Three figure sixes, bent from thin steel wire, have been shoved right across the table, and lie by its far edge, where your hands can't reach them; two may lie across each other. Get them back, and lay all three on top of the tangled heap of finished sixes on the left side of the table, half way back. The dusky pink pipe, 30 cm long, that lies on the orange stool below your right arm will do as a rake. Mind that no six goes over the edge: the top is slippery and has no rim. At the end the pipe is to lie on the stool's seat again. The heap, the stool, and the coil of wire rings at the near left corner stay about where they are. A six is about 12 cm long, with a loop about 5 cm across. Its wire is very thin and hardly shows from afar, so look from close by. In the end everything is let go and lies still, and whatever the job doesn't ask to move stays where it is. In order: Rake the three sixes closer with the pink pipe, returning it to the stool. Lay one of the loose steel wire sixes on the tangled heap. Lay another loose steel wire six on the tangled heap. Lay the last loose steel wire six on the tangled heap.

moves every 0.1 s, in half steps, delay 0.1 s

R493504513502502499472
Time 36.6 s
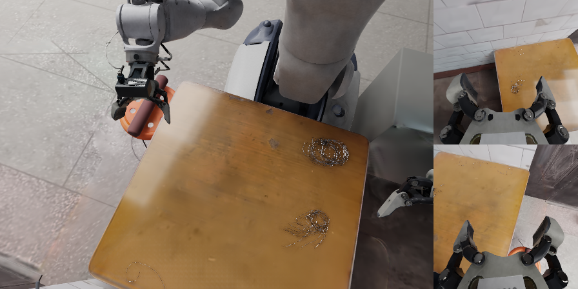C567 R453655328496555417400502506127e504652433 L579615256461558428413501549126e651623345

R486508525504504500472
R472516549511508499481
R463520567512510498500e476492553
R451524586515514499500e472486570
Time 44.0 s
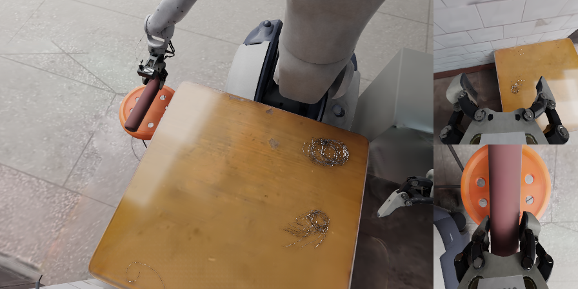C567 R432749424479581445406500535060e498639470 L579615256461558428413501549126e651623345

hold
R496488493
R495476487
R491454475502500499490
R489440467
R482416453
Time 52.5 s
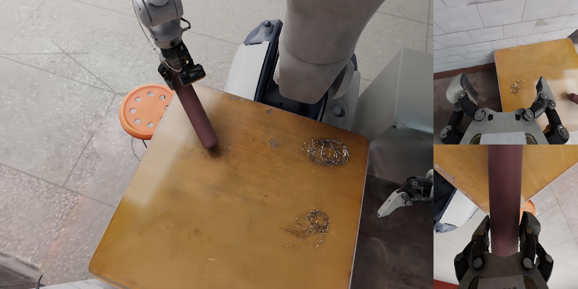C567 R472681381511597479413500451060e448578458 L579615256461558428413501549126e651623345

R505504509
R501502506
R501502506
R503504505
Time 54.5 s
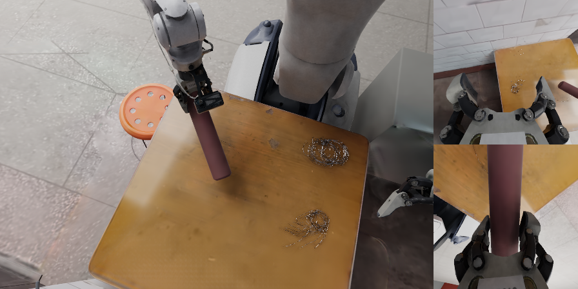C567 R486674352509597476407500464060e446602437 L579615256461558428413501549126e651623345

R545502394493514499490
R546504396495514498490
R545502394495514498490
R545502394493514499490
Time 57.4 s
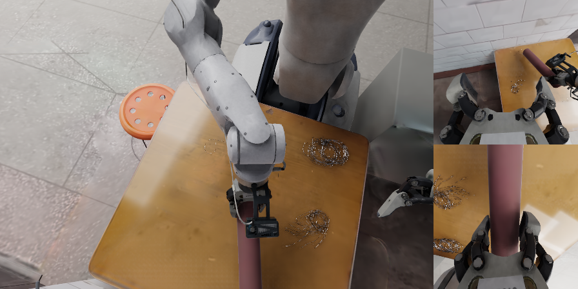C567 R519680280502593464400501497060e488615374 L579615256461558428413501549126e651623345

R504506444
R500518454
R500530470500502500490
R499542489
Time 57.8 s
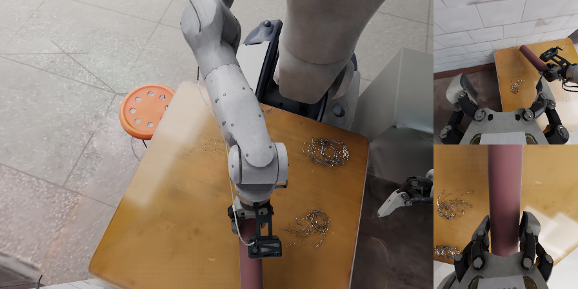C567 R520683269502593463400501497060e498612368 L579615256461558428413501549126e651623345

R500546500
R491528521504500500490
R482508539507498501490
R476494540505498502490
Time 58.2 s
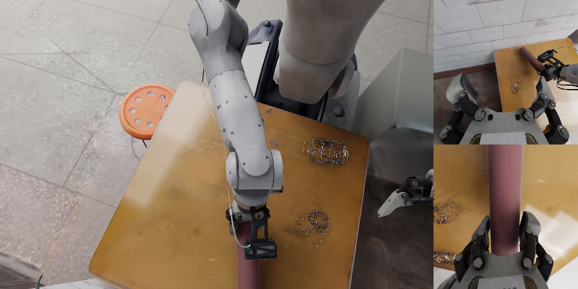C567 R517687272501594465400500497060e499613369 L579615256461558428413501549126e651623345

R481494542507496501490
R481494542507496501490
R480496543507496501490
R477494551507496501490
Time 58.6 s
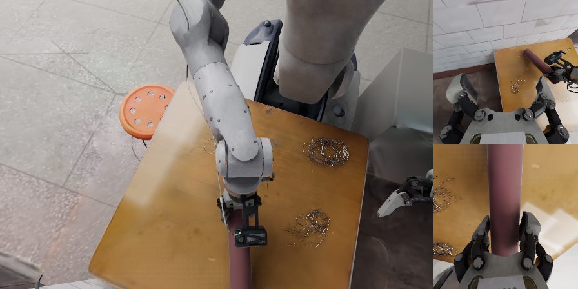C567 R513685279501595469400500496060e489615373 L579615256461558428413501549126e651623345

R477492558509496500490
R472490570512494501490
R470486580513494500490
R469488587512494501490
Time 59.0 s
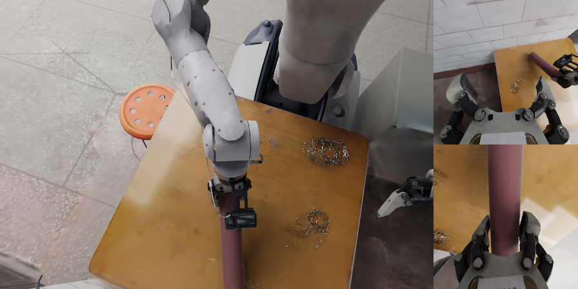C567 R507682290502597475400500493060e479616380 L579615256461558428413501549126e651623345

R473490589512492501490
R479494593509490500490e435484553
R482498594504492500490e434480558
R483502595502492504490
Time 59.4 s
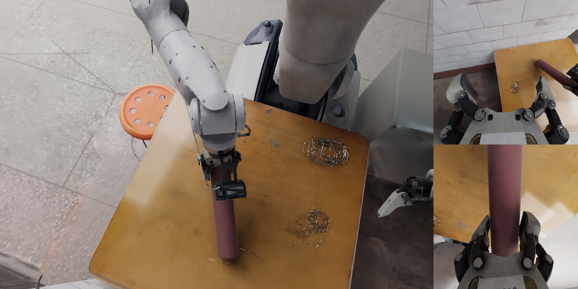C567 R500680310503598482401501488060e465614392 L579615256461558428413501549126e651623345

R491504598503490501490
R499506600502490499490
R500508602502490499490e455478569
R506508601503490501490e462474564
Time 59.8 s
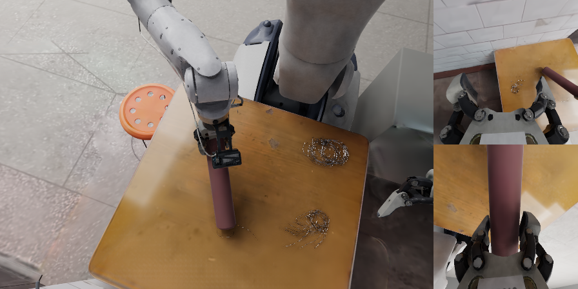C567 R499679326503598481401500483060e456612404 L579615256461558428413501549126e651623345

R508506600503490501490
R513506597502490499490
R518506597503490501490
R520506584503492501490
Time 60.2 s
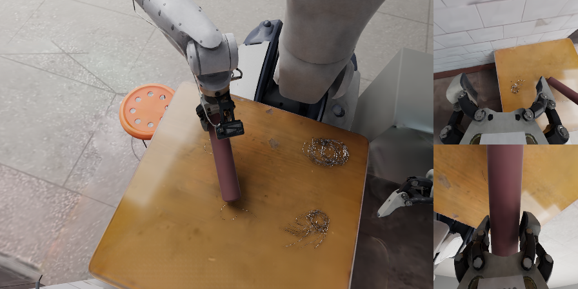C567 R500680345504598482403499477060e449608417 L579615256461558428413501549126e651623345

R522506575504492498490
R516506555502494499490
R510506540
R505504522
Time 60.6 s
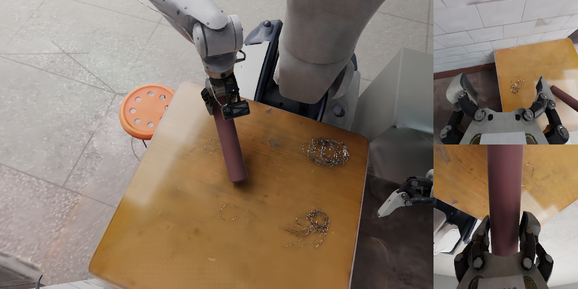C567 R503680358505598482404499473060e447606425 L579615256461558428413501549126e651623345

R504504512e497492499
R503504505e498492496
R501502506
R501502506
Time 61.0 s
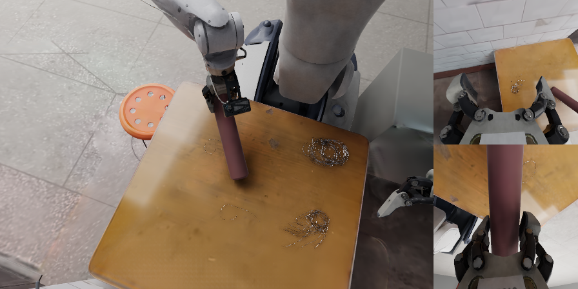C567 R504680359505598482404499473060e447605425 L579615256461558428413501549126e651623345

R501504506
R500504504
R500502504
R502502504
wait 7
R499490498
R498478496
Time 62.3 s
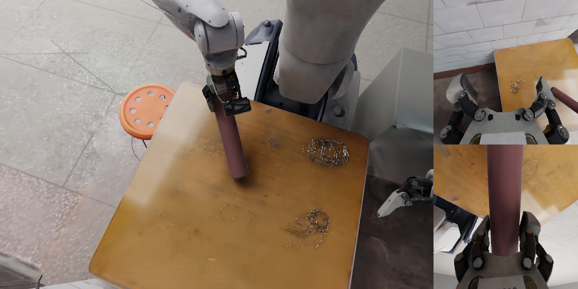C567 R504680360505599483404500473060e447604425 L579615256461558428413501549126e651623345

R500456487
R498438476496502500490
R499448448496514500490
R501466427498524501490
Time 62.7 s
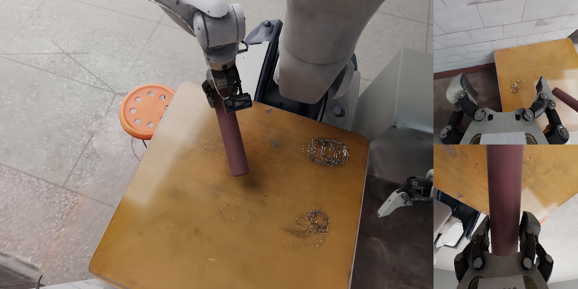C567 R504673358505599485403501475060e447603423 L579615256461558428413501549126e651623345

R502484424498524501490e512494430
R502494431498520501490e512488437
R496500450499514503490
R496498463499512503490
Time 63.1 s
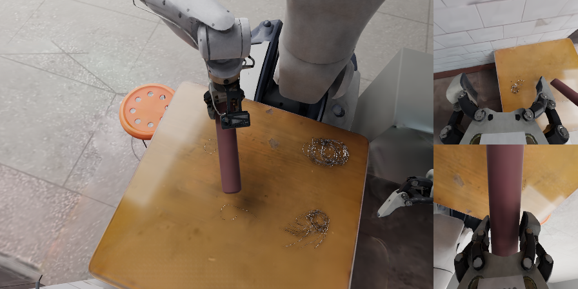C567 R505671346502599486401501490060e449603411 L579615256461558428413501549126e651623345

R499498480498506501490
R498496488
R498496492e496490497
R497496495e498490496
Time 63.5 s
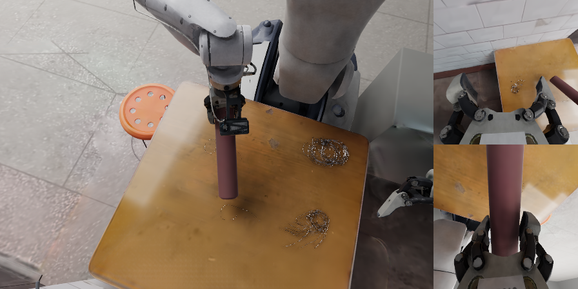C567 R505671344502599486400501493060e450603408 L579615256461558428413501549126e651623345

R494496494
R496496493
R500496496
R500498496
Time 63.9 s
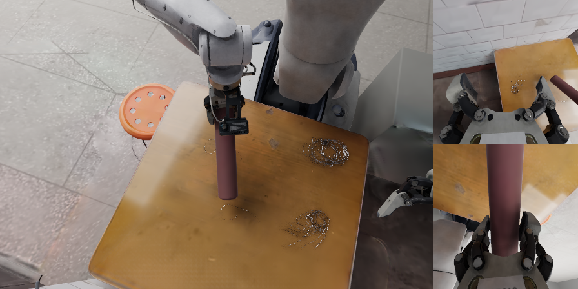C567 R505671343501599486400500494060e450602408 L579615256461558428413501549126e651623345

R499498498
hold
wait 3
R502502487
R503502476
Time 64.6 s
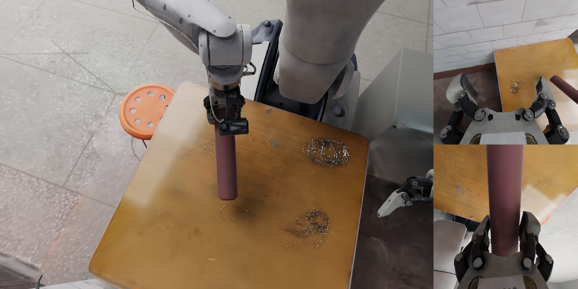C567 R505671342501599485400500494060e450602407 L579615256461558428413501549126e651623345

R503504455503500501490
R506506443e519488447
R503518451e518488457
R497528465
